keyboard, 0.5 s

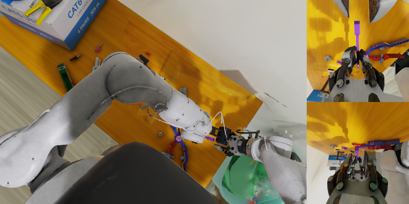R 286 928 58, -54 82 20, -30 4 -95, 34. L 197 929 90, 24 97 -3, -31 5 -95, 7. Camera 1039, 0 97 25, 100 0 0

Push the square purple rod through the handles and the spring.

R> f1 x1 L> d2 r3 s4 x7
